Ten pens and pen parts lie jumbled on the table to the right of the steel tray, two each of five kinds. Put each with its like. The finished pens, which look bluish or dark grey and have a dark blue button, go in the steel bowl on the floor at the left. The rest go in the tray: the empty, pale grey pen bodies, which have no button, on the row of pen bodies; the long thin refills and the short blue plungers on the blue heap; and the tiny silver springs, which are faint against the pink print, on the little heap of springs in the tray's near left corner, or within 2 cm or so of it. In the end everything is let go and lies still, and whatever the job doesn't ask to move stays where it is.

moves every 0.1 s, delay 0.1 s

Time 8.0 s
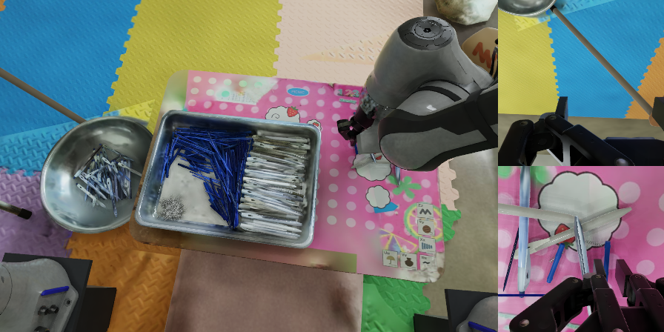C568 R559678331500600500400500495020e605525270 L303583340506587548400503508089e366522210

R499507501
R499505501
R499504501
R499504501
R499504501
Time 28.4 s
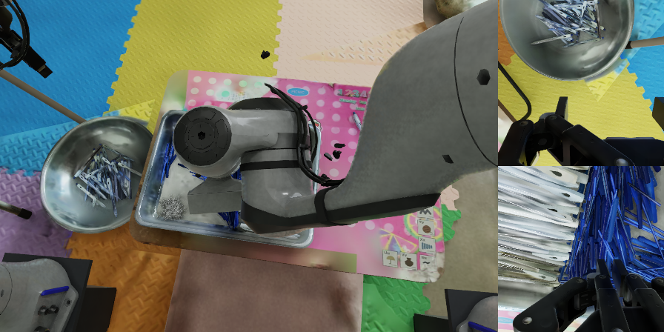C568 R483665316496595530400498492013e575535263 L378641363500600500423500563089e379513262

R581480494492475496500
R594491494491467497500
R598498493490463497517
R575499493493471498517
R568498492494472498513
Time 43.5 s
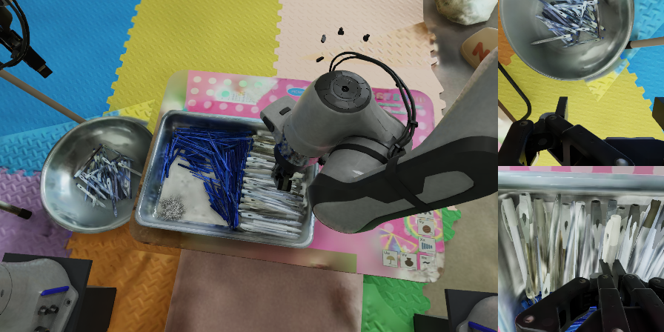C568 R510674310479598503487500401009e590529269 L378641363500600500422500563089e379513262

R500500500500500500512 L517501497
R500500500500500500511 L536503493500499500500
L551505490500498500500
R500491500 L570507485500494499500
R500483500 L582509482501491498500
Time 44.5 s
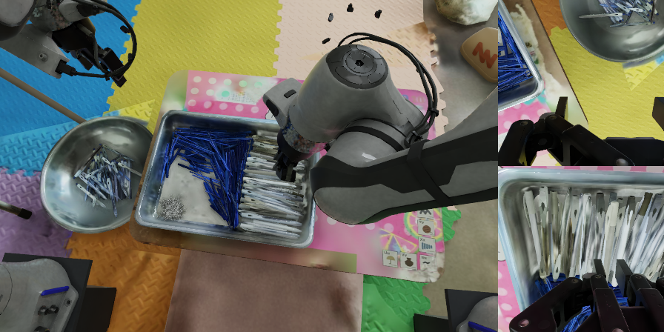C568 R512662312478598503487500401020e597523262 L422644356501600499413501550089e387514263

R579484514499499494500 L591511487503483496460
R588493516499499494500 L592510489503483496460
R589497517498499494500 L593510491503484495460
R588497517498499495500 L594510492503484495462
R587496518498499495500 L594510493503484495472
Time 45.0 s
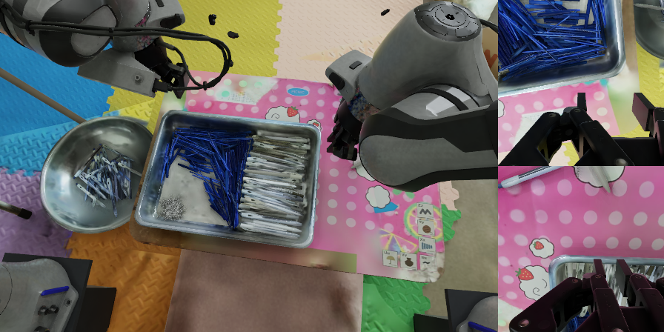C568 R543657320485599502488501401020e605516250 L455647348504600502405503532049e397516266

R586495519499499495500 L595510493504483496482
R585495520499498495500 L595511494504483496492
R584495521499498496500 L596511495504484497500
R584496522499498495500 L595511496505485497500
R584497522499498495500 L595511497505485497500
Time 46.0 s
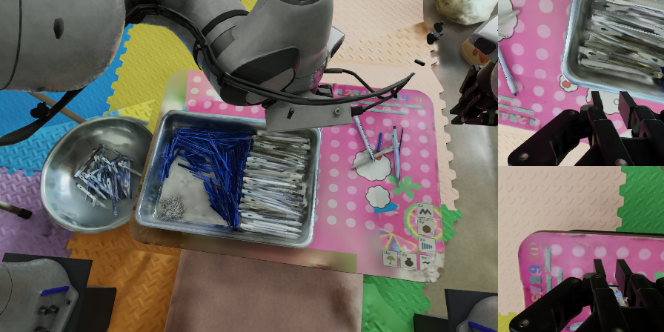C568 R609656335499600501490501400020e616514246 L524653335508599509401509493026e429534273

R531502519 L588510503505487500500
R522503516 L583512505505490500500
R511504513 L573516508505493500500
R505504511 L565519510505496499500
R501504509 L550523512505498499500
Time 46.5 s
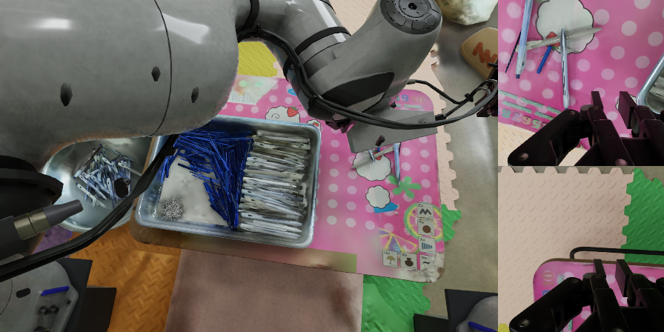C568 R620655338501600502491502400020e618514248 L552658331506599511403509479026e446552274

R500503509 L539525514505499499500
R500503509 L526521514504500499500
R500503508 L518516513504500499500
R500503506 L513506511504500499500
R500503503 L510498509503500499500
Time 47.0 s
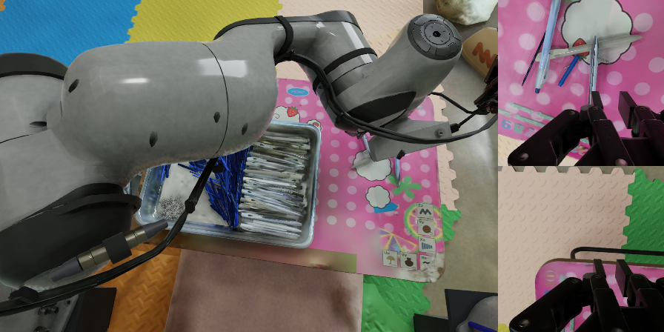C568 R620655340500600501492501400020e619515249 L561668332506599513403509478026e453568276

L508493507503501499500
L506492506503501499500
R500498499 L505493506503501499500
R500498499 L504494505
R500498499 L504495504
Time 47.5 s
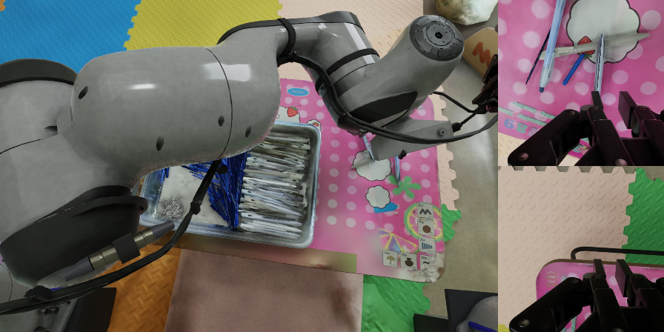C568 R620656341500600500492500400020e620515251 L563668334507599514403510478026e454570276

R500498498 L503497502
R500498498 L502499501
R500498498
R500498498
R500498498
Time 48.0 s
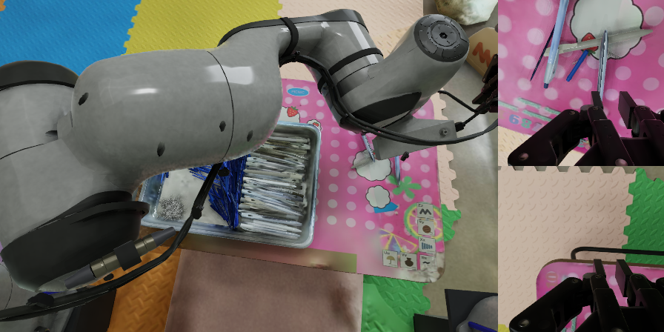C568 R620656341500600500492500400020e620515251 L563667334507599516403510478026e454570275

R500498498
R500499498
R500500498
R500501498
R500501498
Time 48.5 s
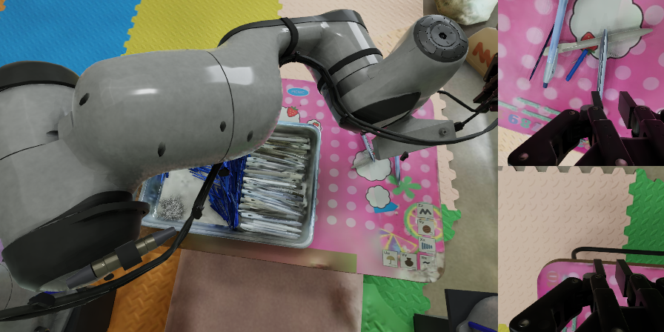C568 R621656341500600500492500400020e619515251 L563667334507599516403510478026e454570275

hold
hold
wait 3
L501508501
L501515502
L502521503
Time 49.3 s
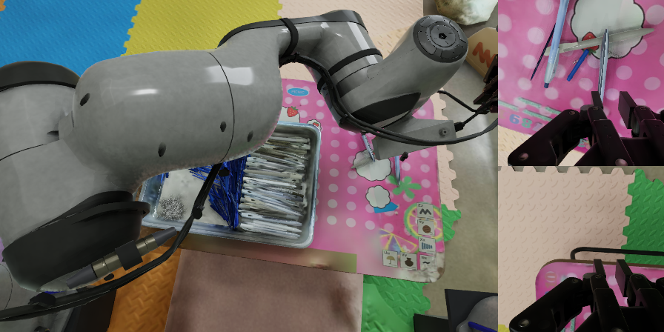C568 R621656340500600500492500400020e619515250 L564668334507598516403510479026e454571275

L504524504
L504518503
L505515503
L505512503
L505510503
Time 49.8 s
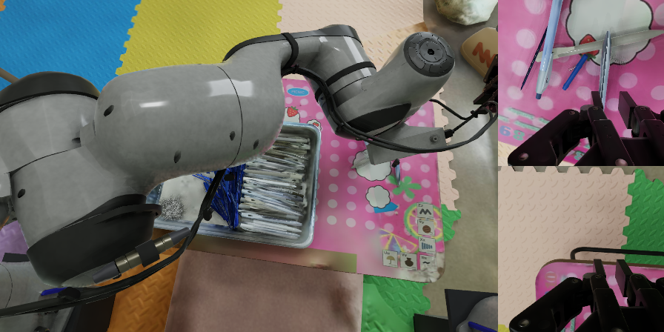C568 R621656340500600500492500400020e619515250 L564675335506598516403510479026e455576276

L504509503
L504509503
L503509502
L503508502
L503508501
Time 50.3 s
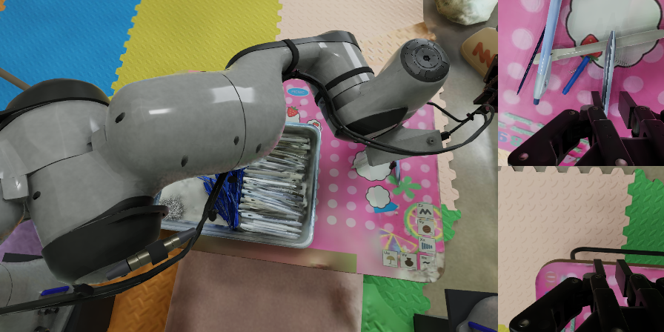C568 R621656340500600500492500400020e619515250 L564679336506598516403510479026e456579277

L503505501
L503502501
L503500501
L503499500
L502500500
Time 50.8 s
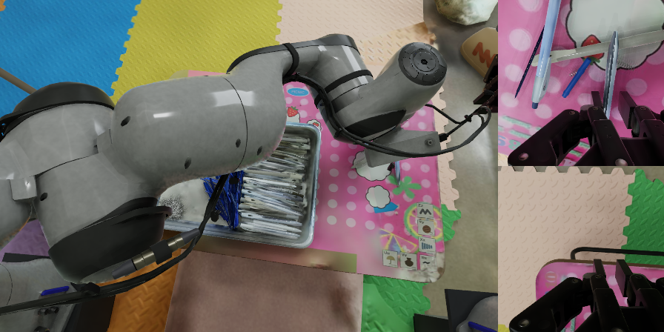C568 R621656341500600500492500400020e619515250 L564680336507598516403510479026e456581277

hold
L501501500499500500474
L501500500499500500474
L500500499499500500478
L499500499499500501488
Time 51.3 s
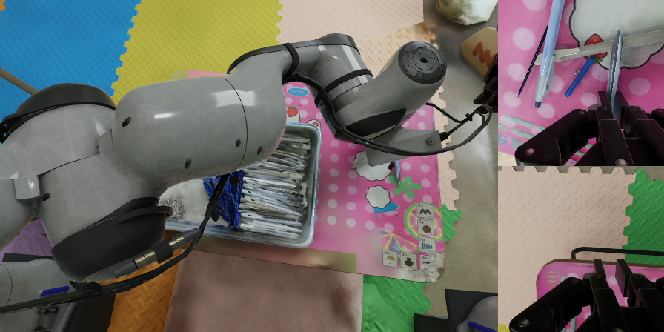C568 R621656341500600500492500400020e619515250 L565680337508598516403511479010e456582277

L499500498499500501491
L498500498499500501491
L498500498500499501491
L498500498
L498500499
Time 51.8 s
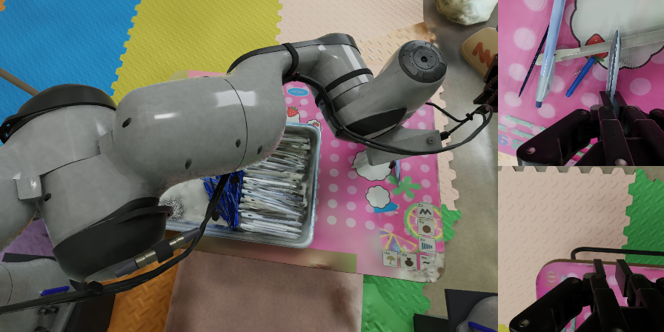C568 R621656341500600500492500400020e619515250 L565680337507598516403511479009e456582277

hold
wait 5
L499491498
L499483498
L498464496
L496446495
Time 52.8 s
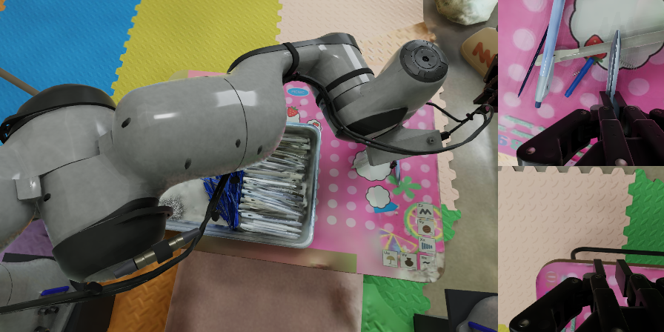C568 R621656341500600500492500400020e619515250 L565679336507599516403510479009e456581277

L485432494500502500491
L473427494500503500491
R491500499500497500500 L449438494500507501491
R482500498500494500500 L429451494500511501491
R468500497500482500500 L409470495501516500491
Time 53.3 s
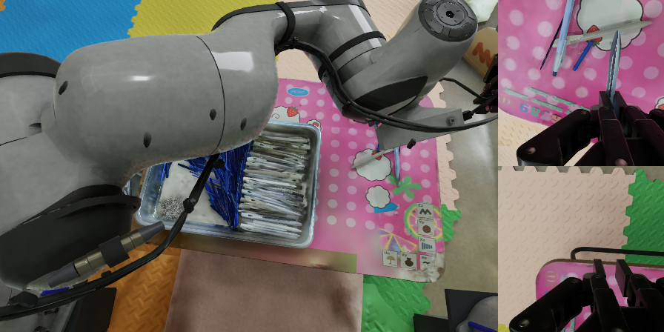C568 R620656341500600500493500400020e619515250 L563659336509598516403512481009e451565275

R456500496500471500500 L394485495501520498491
R450499495500463500500 L379500491501523499491
R448499494500459500500 L365516483499524502491
R449499494500458500500 L358528474498524503491
R451499494500457500500 L360530469497524503491
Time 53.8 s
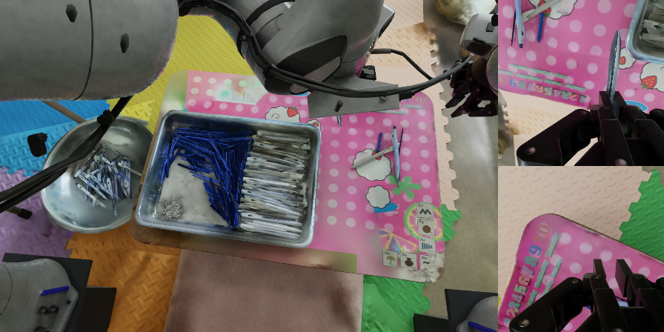C568 R605656339500600500532500405020e616515250 L537647343518597517402518503009e434538274

R451501495500457500500 L370519471498525500491
R451502495500457500500 L383502478500525496491
R452508497500457500500 L392490485501525494491
R452513498499457500500 L395487488503524494491
R457523500499460500500 L396487490503524494491
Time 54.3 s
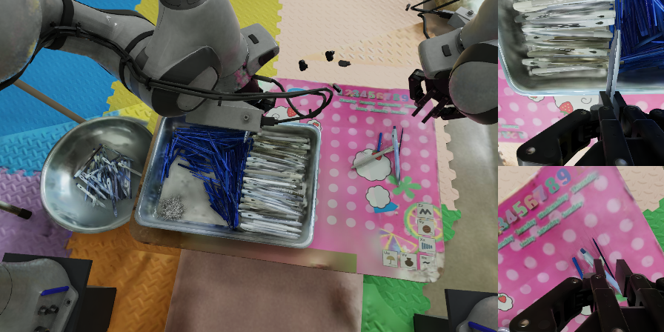C568 R587657336500600501577500436020e613515251 L495656339521598506406518529009e413523273

R461531502499463500500 L397489491504524495491
R472536504499475500500 L399490493504524495491
R480539505499486500500 L400492493504524496491
R488533507499494501500 L401492492503524496491
R493527508 L401492492502524496491
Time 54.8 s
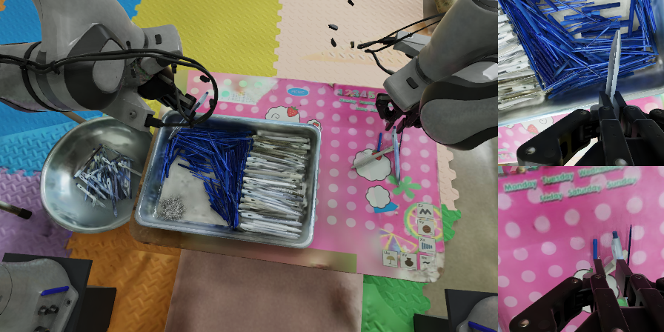C568 R577667334500600501595500468020e612519260 L459655339527596500418523553009e396516266

R495517509 L402492492501524496491
R495509508 L403493492501524496491
R495503507 L405495492501524496491
R495501506 L406497491501524496491
R496500506 L407505491500524497491
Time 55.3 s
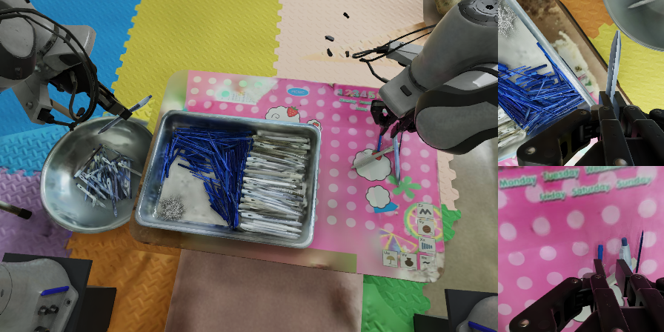C568 R576672335499600500595501470020e613522266 L423654340531595491437527572009e385513261

R496500506 L408512492500524497491
R497501505 L414526493499525498491
R498502503 L418539496498525498491
L429559499497525499491
L438574501496526500491
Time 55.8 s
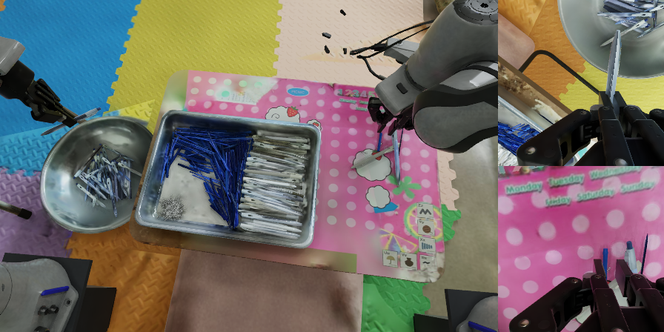C568 R575672336499600501595501468020e613522267 L390660338532593484459530586009e380515267

L453587501496525500491
R501499499 L465594503496524500491
R501498498 L477596504497520500491
R501498498 L486595505498516500491
R501498498 L492589505500512500491
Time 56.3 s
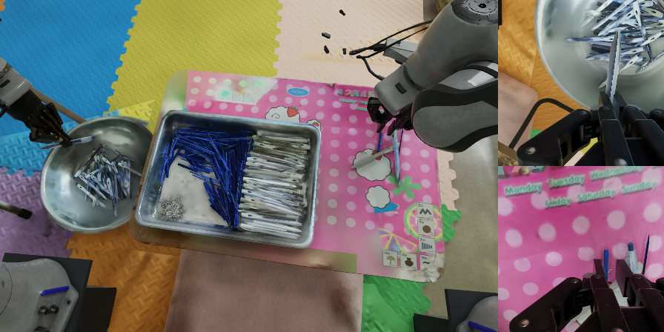C568 R575673336499600500595501468020e613523268 L375687337527592471483534592009e383528294

R501498499 L494583505501508500491
R501498499 L495574505501505500491
R501498499 L495567505502503500491
R501498499 L495560505502503500491
R500498499 L496555505503502500491
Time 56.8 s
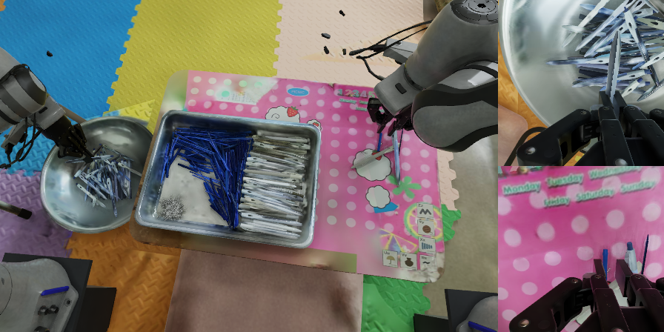C568 R575673336500600500595500468020e613522268 L375714337525591467489537592009e383548314

R500498499 L496548504503502500491
R500498499 L496543504503502500491
L496536504503502500491
L496531504503502500491
L496525503503502500491
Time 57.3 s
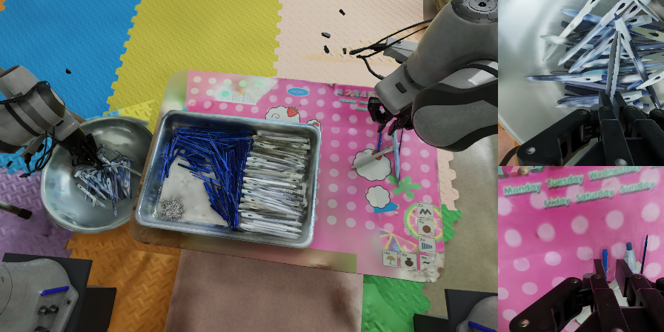C568 R575672336500600500595500468020e613522267 L375729337525591467490537592009e381562321

L496520503503501500491
L496513502503501500491
L496508502503501500491
L496505502503502500514
L497503502503502500512
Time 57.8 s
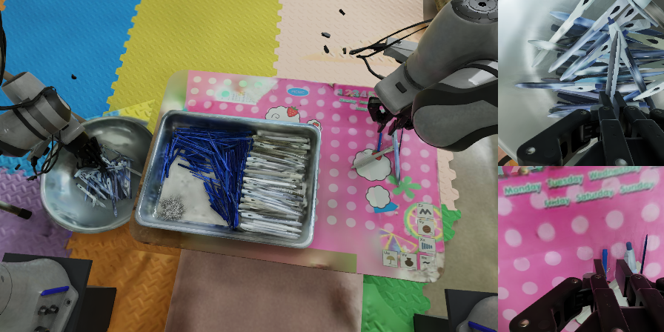C568 R575672336500600500595500468020e613522267 L375735337525591467489537592009e379567323

L497502501503502500512
L497502500502501500510
L498501499
L499501498
hold
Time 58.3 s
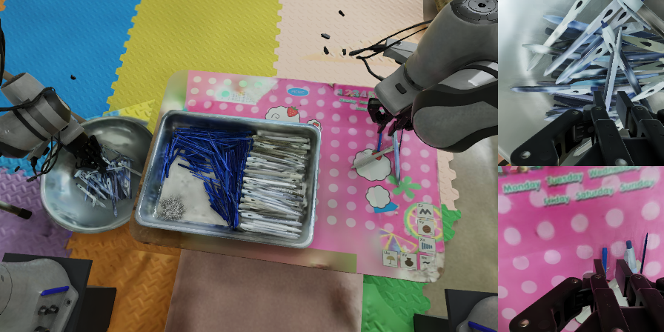C568 R575672336500600500595500468020e613522267 L374735338525592469491535593021e379567323

L501499498
L500499498
L500498498
L500498499
hold
hold
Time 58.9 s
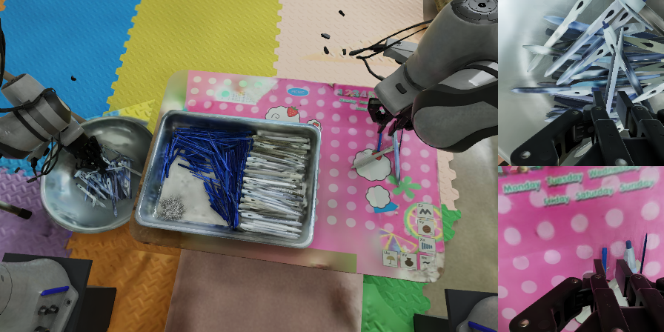C568 R575672336500600500595500468020e613522267 L374736338525592469491534593021e378568323

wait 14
R500506502500498500500
R500512502
R500512503
R500516503500497500500
R501518504500496499500
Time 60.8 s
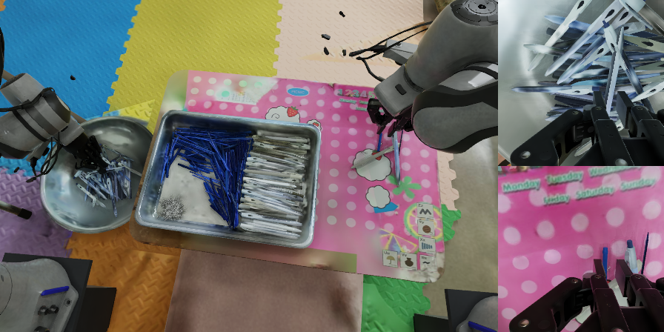C568 R575673335500600500595500468020e613523268 L374735338525592469491534593021e378567323

R502519505500496499500
R502519506500497499500
R501518507
R500516507
R500515508
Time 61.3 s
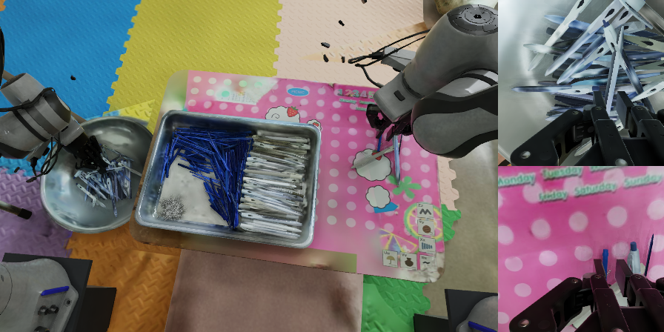C568 R575677335499600499595501470020e613524271 L374735338525592469491534593021e379567323

R499515508
R499513509
R499511509
R499509509
R500508509
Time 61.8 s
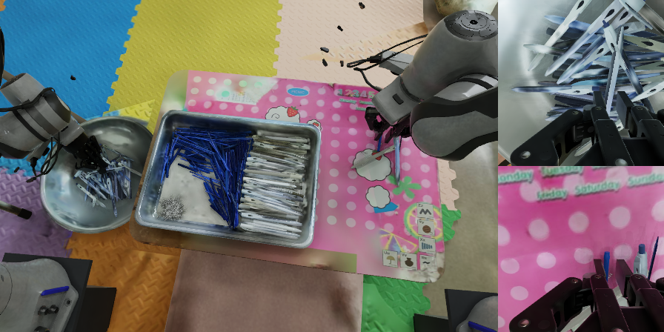C568 R575679334499600499596501471020e613526273 L374735338525592469491534593021e379567323

R500507508
R499507507
R499505504
R499503503
hold
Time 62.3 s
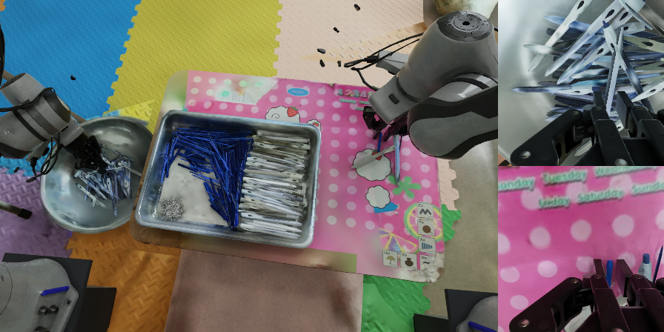C568 R575681337500600499596500471020e613527275 L374735338525592469491534593021e379567323

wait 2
R501500498
R501500498
R501500498
R501500498
R501500498
R501500498
R501500498
R501500498
R501500498
R501500498
R501500498
R501500498
R501500498
R501500498
R501500498500500500480
R501500498500500500480
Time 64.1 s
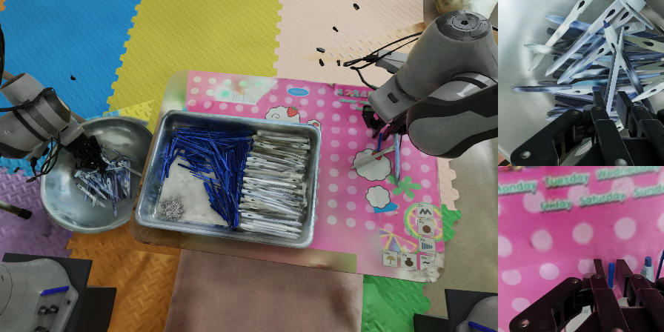C568 R575681337500600500596500471018e612527275 L374735338525592469491535593021e379567323

R501500498500500500484
R502500498500500500494
R502500498
R502500498
R502500498
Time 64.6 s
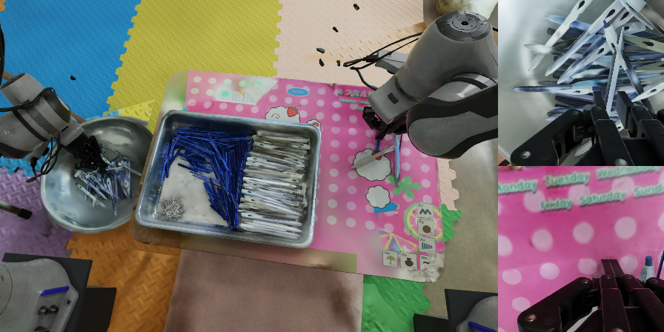C568 R575681337500600500596500471005e612527274 L374735338525592469491535593021e379566323

R502500498
R502500498
R502500498
R502500498
R502500498
R502500498
R502500498
R502500498
R502500498
R502500498
R502500498
R502500498
R502491498 L500493500
R502482498 L500485500
R500462498 L500466500
R497442499 L500448500
R483431497501499499496 L501425498
R471428494 L502409495
R448444488502498498496 L503398493505501503500
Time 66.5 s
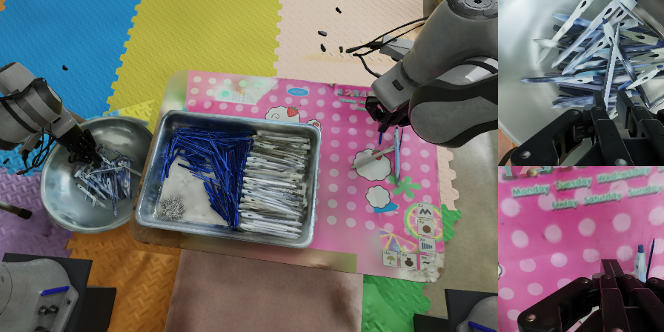C568 R572670338500600500595500470005e612523268 L373725340524592468491535593021e380558319

R430462484502498499496 L503394490509501506500
R415478483502499499496 L505393487513501509500
R406488484502500499496 L506394485515501510500
R403493489 L505397485517502511500
R401497492502501499496 L505401485518502511500
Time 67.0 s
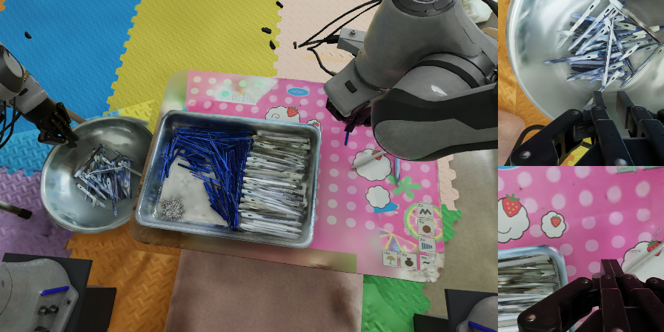C568 R547658331502600505596500472005e605519259 L372690342515596477490524596021e384531297

R400499495 L505410486518501509500
R400500497501501499496 L507418488517501507500
R400501498501501499496 L507432489515500505500
R401501499502501499496 L508443490512500503500
R407504500 L507458490508500501500
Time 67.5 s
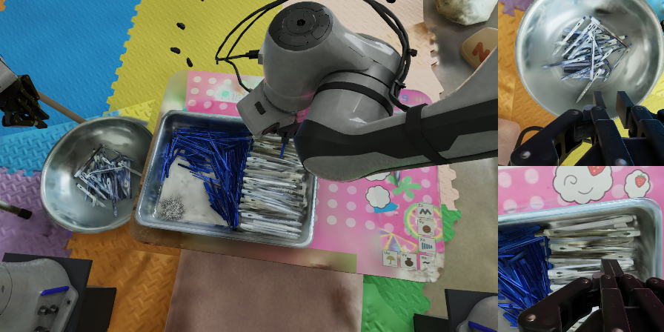C568 R512658324502600509596500473005e594526267 L372661341500600494490506599021e378514263

R413507501502502498496 L504469491505500500500
R431519504 L501481493504501500500
R445530506 L500490494
R464536509 L500495495
R478537510 L500497496
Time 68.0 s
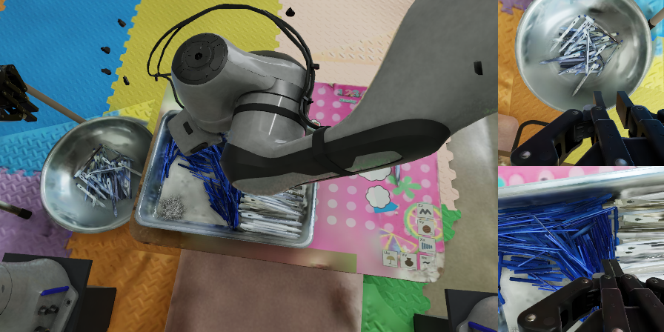C568 R486664320503599511596500472005e580538273 L373652339500600499490501599021e374512249

R486529511 L500497497
R489519510 L500497498
R488507509 L501497498
R488499508 L501497498
R488495507 L501498499
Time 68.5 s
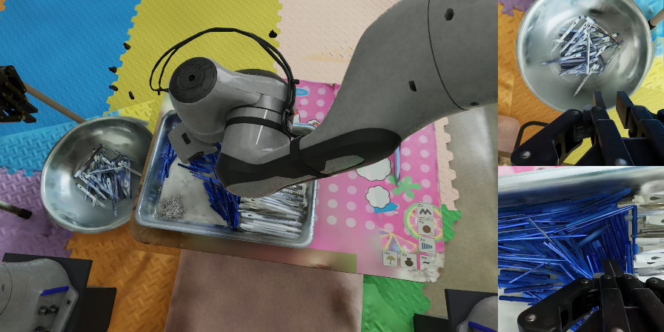C568 R485675321506599510596497471005e574546278 L373651339500600499491501600021e374512248

R489494506
R490495506
R491496505
R494498503 L500501502
R497500501 L500501502
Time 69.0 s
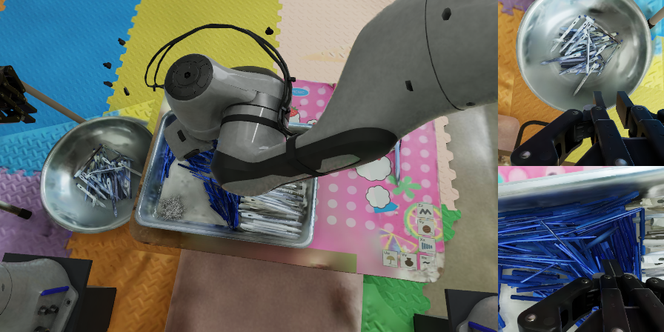C568 R482673323504599511596499471005e574547278 L373651338500600500491500600021e373512246

R500502500 L500501502
L500501502
L500501502
L500501502
L500501502
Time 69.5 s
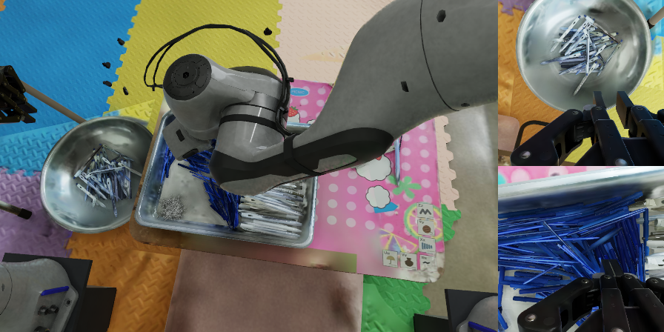C568 R482674323504599511596499471005e573547278 L373651338500600500491500600021e373512246

L500502501
hold
hold
hold
hold
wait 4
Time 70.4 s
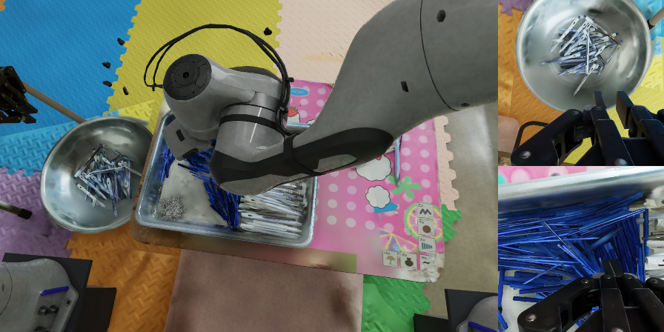C568 R482674323504599511596499471005e573547278 L373651338500600500491500600021e374512247

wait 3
R501498500500499500514
R501498500500499500512
R501498500500499500510
R501498500
R501490499 L508499500
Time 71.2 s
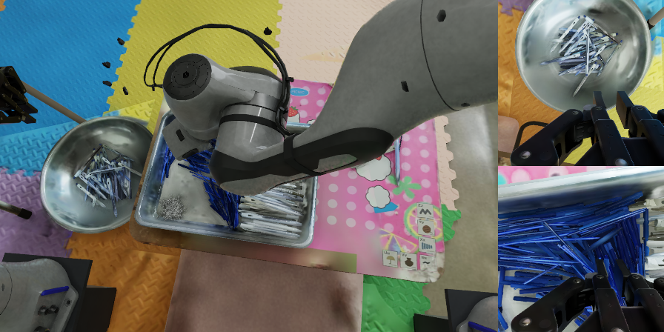C568 R482674323504599511596499471016e573547278 L373651338500600500491500600021e374512247

R501482499 L516500499499499500500
R506466499 L535500496499498499500
R512453498 L549501494499496499500
R532453496498503499500 L568502490498492498500
R550459494497505499500 L580503486497488497500
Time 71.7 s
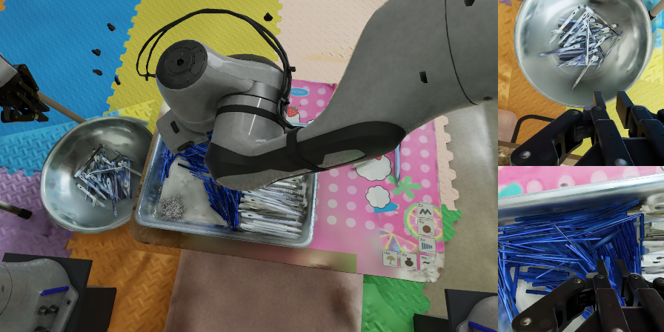C568 R481665325503599513596501471016e576543276 L383651339499600501489499599021e375512248

R575474493496512499500 L587504484496483497500
R591487491496517500500 L588505483495481496500
R600496491496521501500 L588505486495479496500
R602499489497525502500 L588505489495478496500
R602499489497527503500 L588505491495478496500
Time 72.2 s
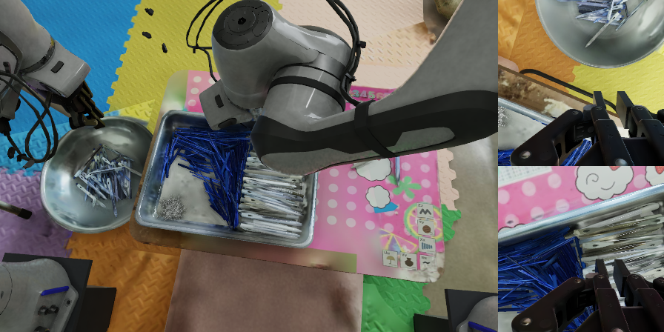C568 R506657326506599510589499455016e589530269 L416651334503600498469503595021e381512250

R600497489498528503500 L588505492495478496500
R599495490499528503500 L589506493496478496500
R598494491500528503500 L589506494496478496500
R596494492500528503500 L590506494497478496500
R595495493501528504500 L591506495497478496500
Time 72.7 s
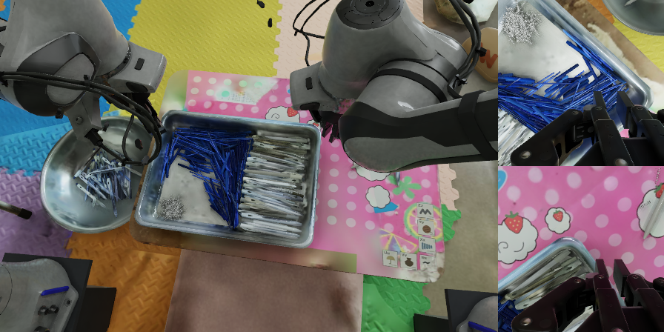C568 R543658326507600503569497428016e602519257 L450652329508600496446508584021e391513258

R594495494501527504500 L591506496497477495500
R594495495501526504500 L592506497497477495500
R593495495501526504500 L592507497497477495500
R591495496501526504500 L592507498497478495500
R590496497502525504500 L593506499498478495500
